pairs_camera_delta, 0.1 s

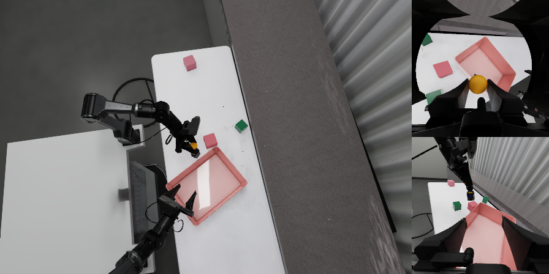R -82 223 1008, 51 -71 49, 85 35 -38, 71. L -58 39 1051, 51 60 62, -18 77 -61, 38. Camera 1255, 0 -28 -96

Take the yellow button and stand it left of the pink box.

R: position x=+3 y=+6 z=+9 rotation rx=-1.0 ry=-1.1 rz=+1.4 grip=+1 | L: position x=+2 y=-24 z=+25 rotation rx=+11.3 ry=+6.4 rz=+1.3 grip=-38
